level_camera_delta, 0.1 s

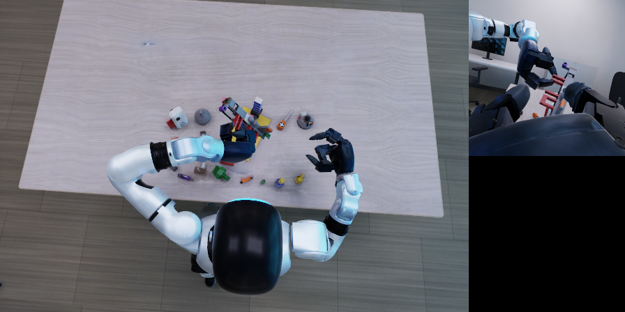R 204 722 192, -97 -21 14, 19 -24 95, 38, tips -18 67 128, -18 114 127, -51 51 53. L 4 737 255, 13 32 94, 62 71 -33, 19, tips 1 70 125, 3 95 131, 43 43 56. Camera 996, 0 97 23, 100 0 0

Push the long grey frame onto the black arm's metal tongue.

R469522516484505511483t501506499i501495499 L499496503501498499481
